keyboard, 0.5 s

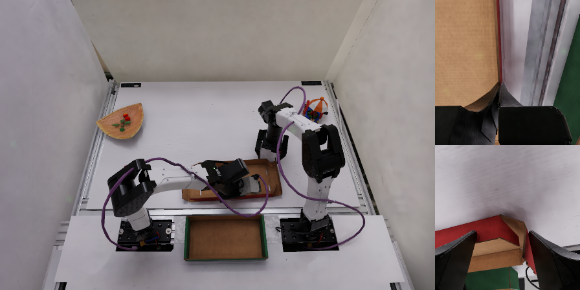R 206 910 475, 4 100 -7, 96 -6 -26, 73. L 35 913 307, 41 91 3, 6 0 -100, 2. Camera 937, -1 86 51, 100 1 0

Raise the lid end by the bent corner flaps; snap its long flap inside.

R> d7 f2 s2 i2 q2 j10 x1 L> x2
